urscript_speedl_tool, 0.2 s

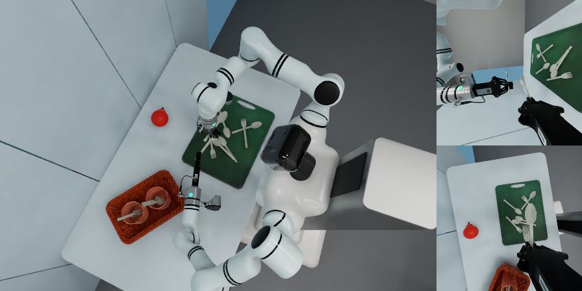R -34 1050 358, -1 100 0, 82 1 -57, 9. L -79 1093 289, 9 12 99, -10 99 -11, 3. Camera 1312, 0 96 29, 100 0 0

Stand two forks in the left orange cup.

speedl(in_tool([0.001, 0.001, -0.002, -0.02, 0.00, 0.00]), a=5) # right
rq_move(255) # right
speedl(in_tool([-0.069, -0.002, -0.110, -0.35, 0.04, 0.35]), a=5) # left
rq_move(255) # left
